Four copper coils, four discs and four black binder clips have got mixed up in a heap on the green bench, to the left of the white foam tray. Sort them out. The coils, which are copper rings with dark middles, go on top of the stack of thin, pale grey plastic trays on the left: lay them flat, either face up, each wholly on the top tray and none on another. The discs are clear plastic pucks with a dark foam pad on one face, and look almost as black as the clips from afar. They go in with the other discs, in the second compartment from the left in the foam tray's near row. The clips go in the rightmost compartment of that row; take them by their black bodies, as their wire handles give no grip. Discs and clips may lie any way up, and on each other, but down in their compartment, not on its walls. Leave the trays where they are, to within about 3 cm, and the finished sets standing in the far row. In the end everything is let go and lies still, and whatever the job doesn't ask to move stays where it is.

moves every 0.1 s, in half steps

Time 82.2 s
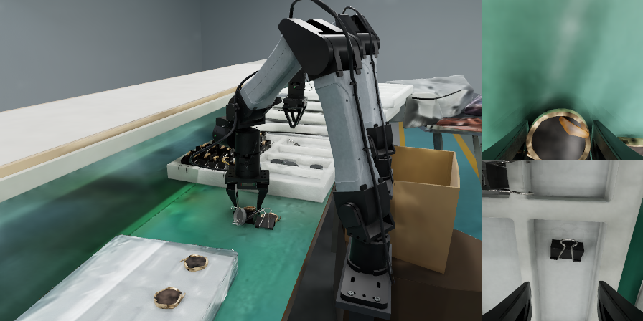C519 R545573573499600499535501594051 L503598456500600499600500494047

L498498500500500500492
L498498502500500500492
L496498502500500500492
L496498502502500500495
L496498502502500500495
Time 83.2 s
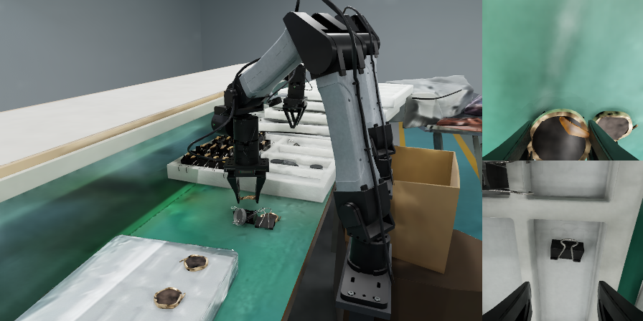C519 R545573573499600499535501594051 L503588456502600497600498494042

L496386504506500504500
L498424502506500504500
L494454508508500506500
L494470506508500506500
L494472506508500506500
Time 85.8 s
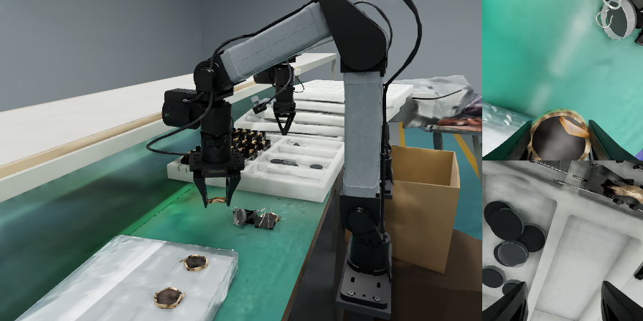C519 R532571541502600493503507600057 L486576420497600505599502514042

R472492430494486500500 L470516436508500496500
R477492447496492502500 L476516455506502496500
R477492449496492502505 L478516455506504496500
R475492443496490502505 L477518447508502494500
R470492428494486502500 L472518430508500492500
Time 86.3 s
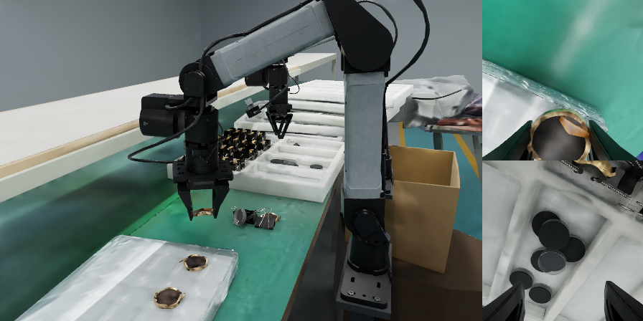C519 R527571528504599491491510599061 L480576406496600507598503520042

R477492449496492504500 L480520455506504492500
R477490451496492504500 L478520459508504494500
R473490444496490504500 L477520453510502495500
R466488430494486504500 L470520434510498495500
R471488450496492504500 L480522457508502492500
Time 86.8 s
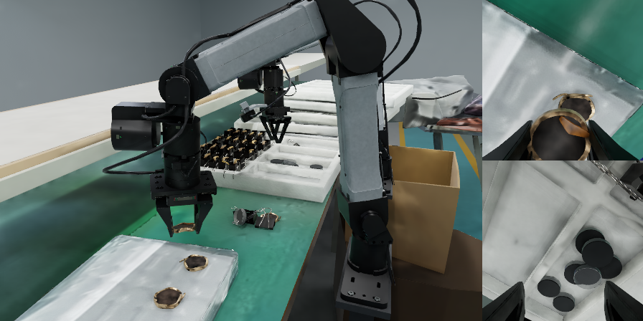C519 R524570514505599488479513597061 L474576392494599510597503526042

R467488454496492506500 L480522459508504492500
R463490448494490504500 L477522453510502495500
R456490431494486504500 L470522434512498495500
R463496450494490502500 L480524455510502495500
R467500450494492500507 L478524457510502495500
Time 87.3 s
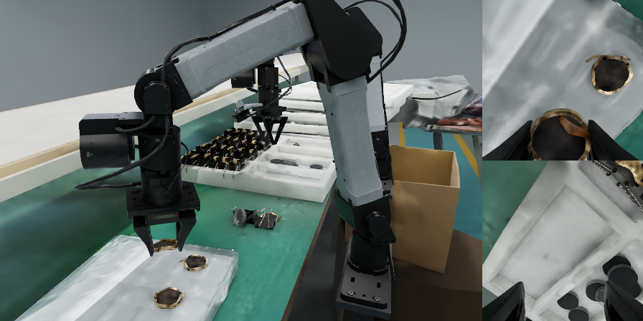C519 R519568503503599486469514594063 L469576380494599512595502530042

R463500444494490500507 L475522453512502495500
R458498430492486502500 L466524436512498497500
R465500448494490500500 L476526457510500497500
R467500448494492500500 L478534459512502495500
R463500442494490500500 L474538455512500495500
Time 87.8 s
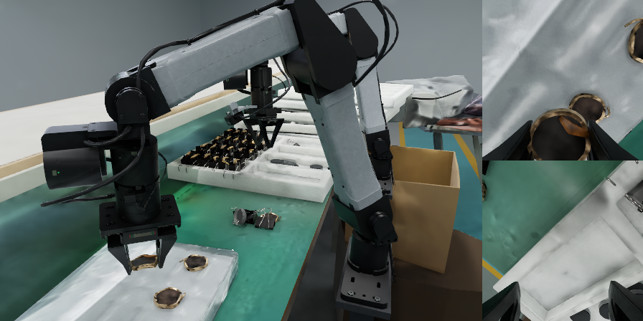C519 R514567491504599484459517590068 L463577367493599515594501534042

R458500430492486502500 L469546440512498497500
R460502432492486502500 L484572457512500493500
R463502438492488500500 L497592480512502493500
R472502456494494500500 L504584500512504493500
R471502454494492500500 L511574511511504491500
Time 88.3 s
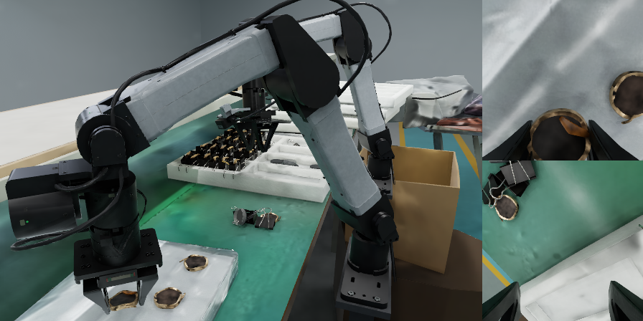C519 R509566479505598480449519584068 L459585358492598517593501537042

R467502450494490500500 L517572515511504489500
R463502440494488502505 L517566517511504491500
R464504436494488502505 L519560517511504489500
R467504440494488500500 L507532518508506494514
R467506444494488500500 L495510518504508500509
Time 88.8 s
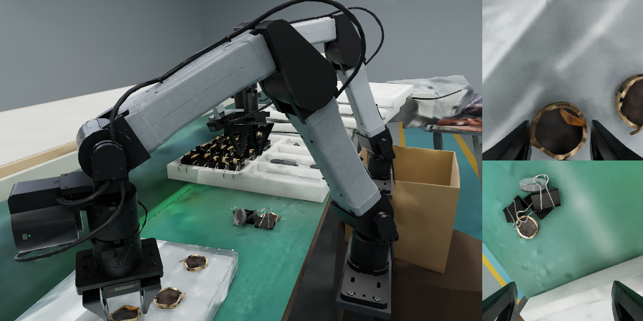C519 R504565467505597478440521578072 L459588358492598517593501536050

R471510450494490500500 L497480518504506498500
R472510454494490500500 L499452516
R480510469496494500500 L493454510
R480514471496494500500 L494460506496488500500
R480516471496494500500 L502462506492474494500
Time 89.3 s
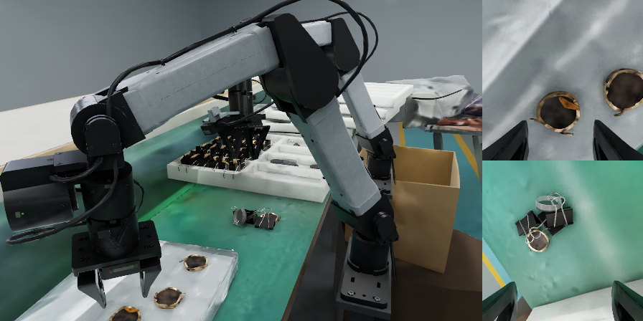C519 R502565460506597476436522574072 L460581358494598518592499539051

R482522471496492500500 L510460503489462489500
R483528473496492500500 L510456501485456489500
R485528479498494500500 L512462501483456489500
R485526485 L512468499484458491500
R489524489 L512476499484464493500
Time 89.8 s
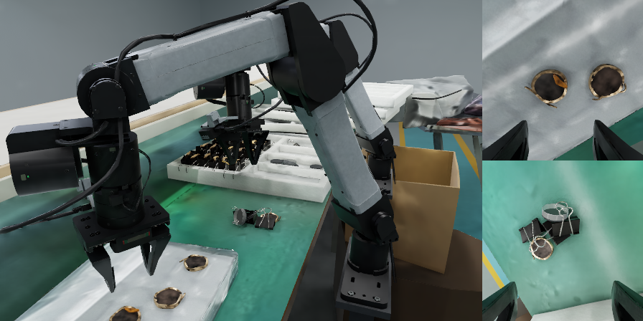C519 R501567457506597476434522571072 L463573356497600509579497561051

R488530493 L510482499486470493500
R490534495 L510484501488476493500
R494540496 L510486503490478495500
R496542496 L508486502490480495500
R496542496 L508484502490482495500
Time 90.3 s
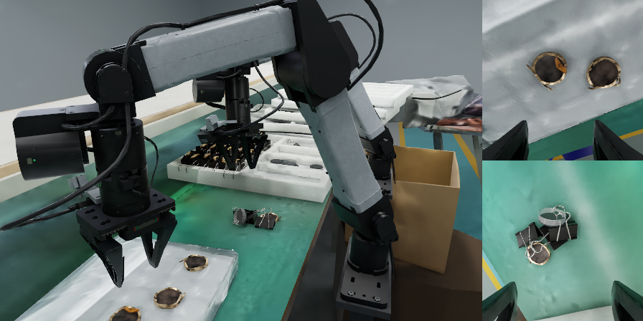C519 R500570456505597475433522571072 L466570355500600503568498573051

R498538498 L506490504492486498500
R498532498 L500494504494492500500
R496526498 L500498506
R494522496 L498502508
R494522496 L500502508
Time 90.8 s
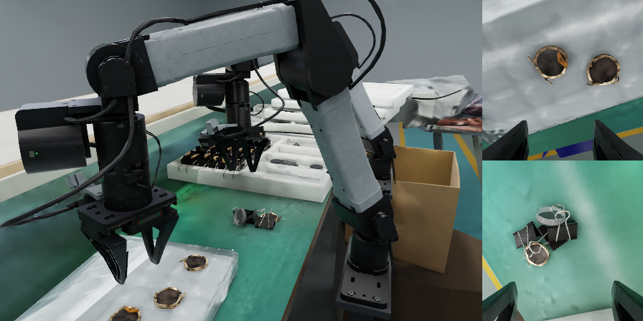C519 R500571456506597476433522571072 L466568354500600501564499577051

R494522496 L500502508
R496518496 L500502508
R498510498 L502502506
R498502498 L502504504
L504504502
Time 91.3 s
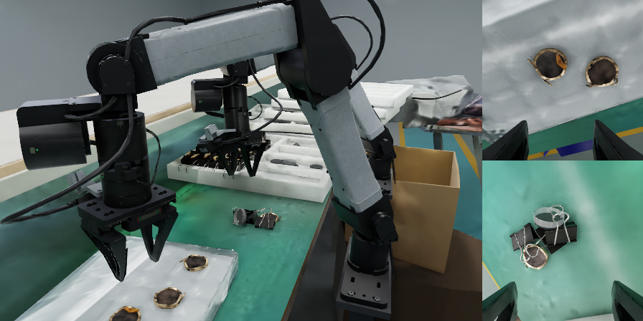C519 R500574456507597476434523571072 L466568355500600500565500576051

L504504502
L504504502
L504504502
L502504502
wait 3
R499526486500500500495
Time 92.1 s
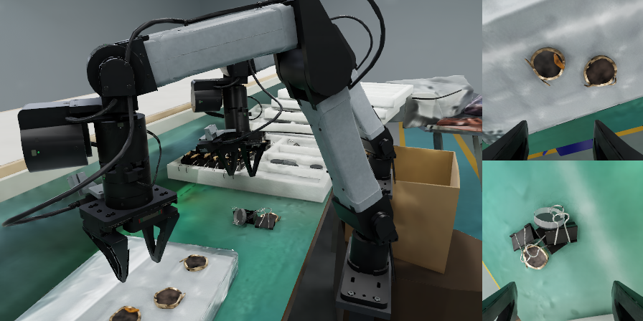C519 R499574456506597475433523571071 L466569356501600500565500576051

R497552474500498500495
R508576466500498496493
R517566479503500490495
R519558489503504490500
R512550493502506494500
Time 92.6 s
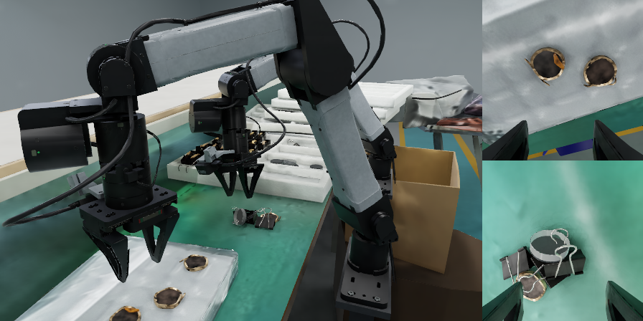C519 R498585450506597475430522568063 L466569356501600500565500576051

R512546495502506494500
R516544495502504494500
R514540497502504494500
R514532501502504494500
R514528501502506494500
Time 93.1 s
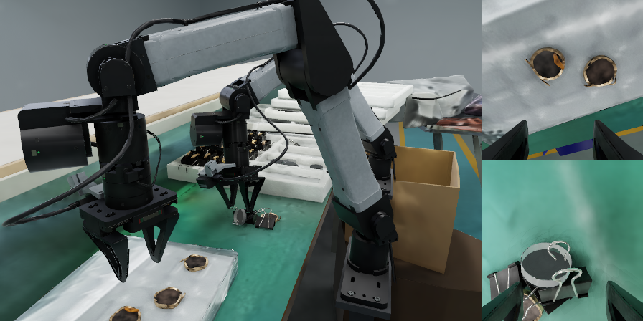C519 R499592448506597475431522568063 L466569356501600500565500576051

R512526501502506494500
R512522501502504494500
R512522503502504494500
R512520503502504494500
R512512507502504494500
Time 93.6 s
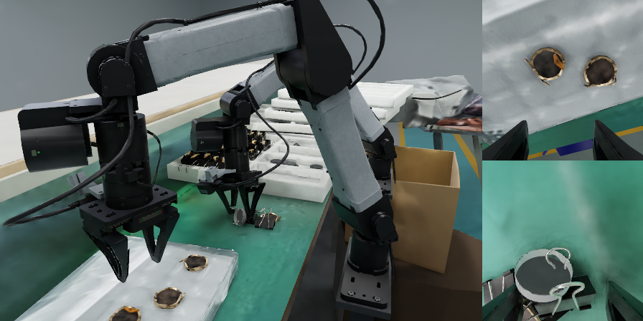C519 R499595447506597475431522569063 L466569356501600500565500576051

R512504509502504496500
R512502509502504496500
R512502507502504496500
R508500506
R508500506
R508500506
R508500506
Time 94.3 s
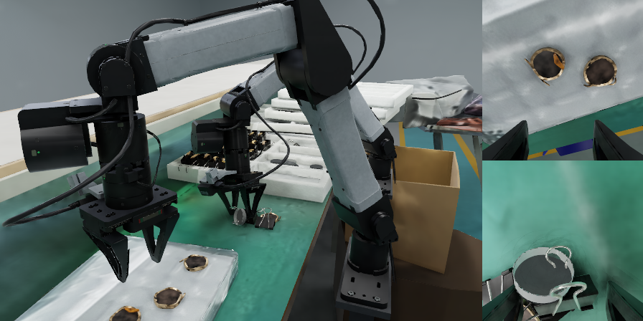C519 R500596447507597475431523569063 L466569356501600500565500576051

R506498506
R504498504
R504498504
R504498504
R504498504
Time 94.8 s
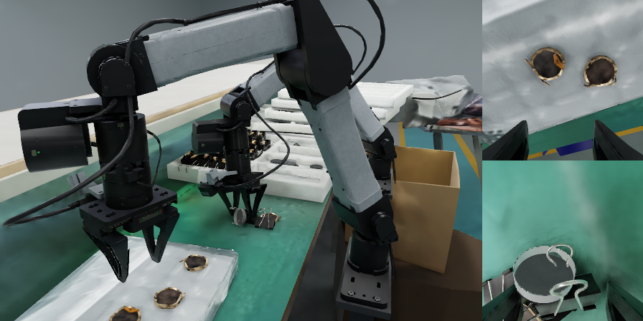C519 R501596447508596475433524570063 L466569356501600500565500576051

R502498504
R500496504
R498496504
R498496504
R496496504
R498498504
R498496502
R498496500
R496496500500500502495
R496496500500500502495
R498496500500500502492
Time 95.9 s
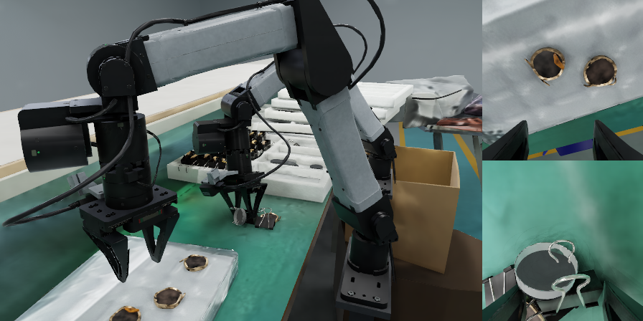C519 R501596448508596475433524570057 L466569356501600500565500576051

R496498500500500502492
R498498500500500502492
R498500500500500500492
R498502500500500500492
R498502500500500500492
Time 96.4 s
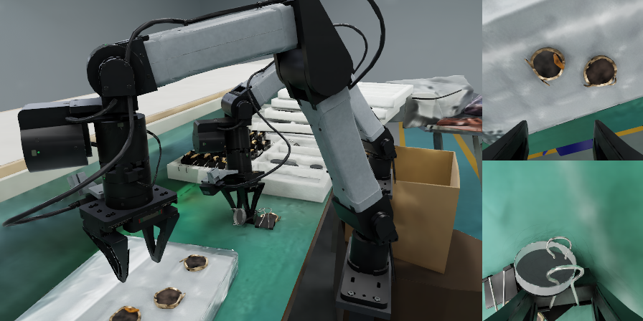C519 R501595448508597476433523570043 L466569356501600500565500576051

R498500498498500500492
R498500498498500500492
R500500498498500500495
R500500498498500500495
R486476503498502504506
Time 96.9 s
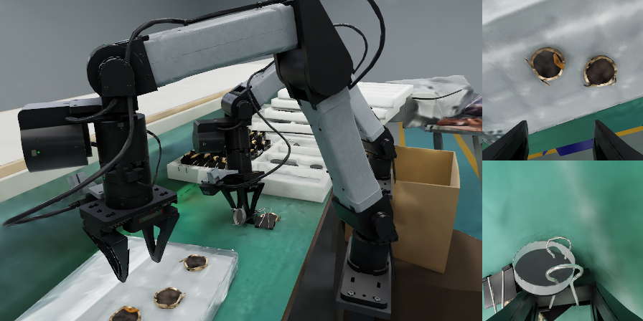C519 R501596448508597476433523570042 L466569356501600500565500576051

R473452511496504508500
R473422515495504510500
R475400515495504510500
R490394501496498506500
R501402488498496504500
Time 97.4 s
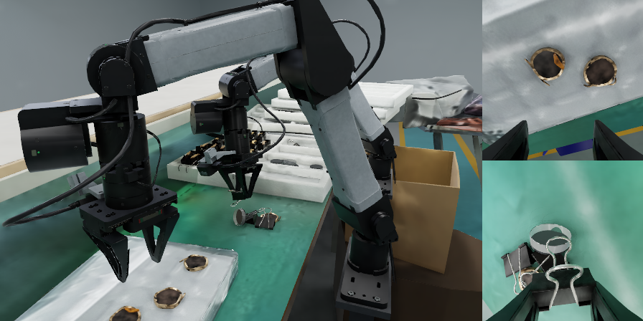C519 R500583451509597476434523572042 L466569356501600500565500576051

R499436488498496504500
R495464490496498506500
R495478490498498506500
R498480492
R498480492
R498480492
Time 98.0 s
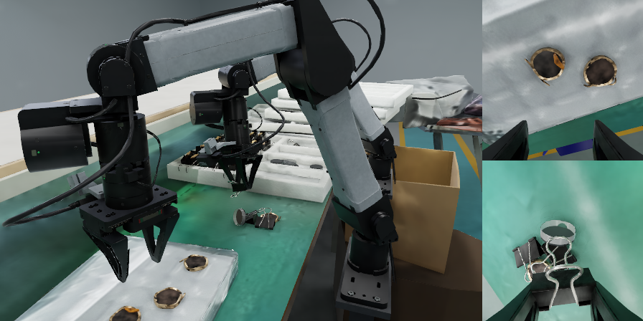C519 R500579450508597476434523571042 L466569356501600500565500576051

R496480492
R496484494
R498490498
hold
hold
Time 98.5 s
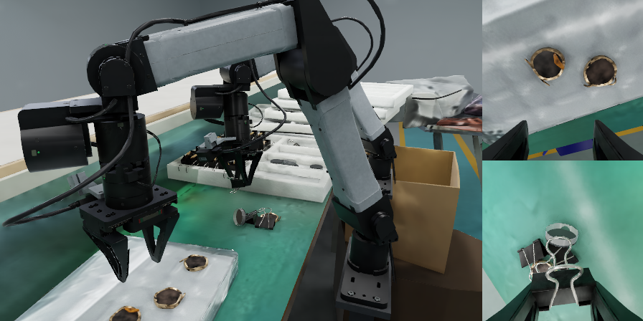C519 R500577449506597475433522571042 L466569356501600500565500576051

hold
R513504527502506498500
R525504555504514496500
R538508578508520494500
R524510573508520496500
R526516576510520497500
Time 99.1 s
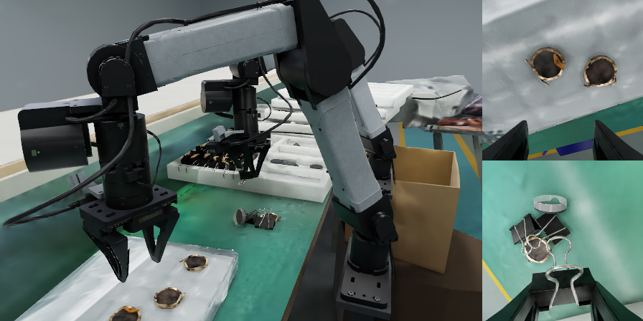C519 R505575458506597477437521575042 L466569356501600500565500576051

R534522578510522495500
R541522588510526493500
R530518574508522494500
R530518572508522496500
R536522576510522495500
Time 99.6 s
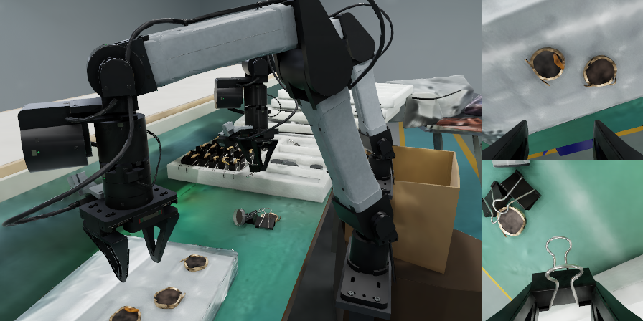C519 R511576472503598481447518583042 L466569356501600500565500576051

R543522587510526493500
R534520572510522495500
R534520570510522497500
R538522574508524494500
R545522587510526495500
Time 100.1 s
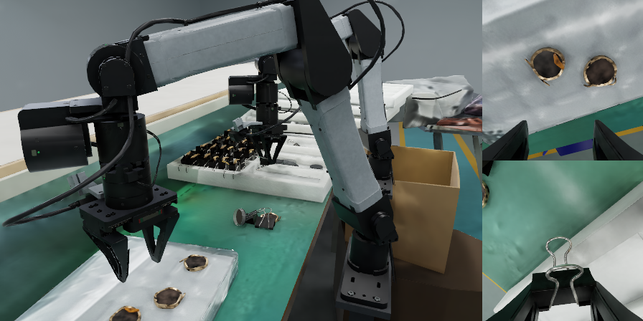C519 R518576486502599485460515590042 L466569356501600500565500576051

R536520570508522494500
R538520568508520494500
R542524572508520494500
R547524585508524494500
R538522566508518494500
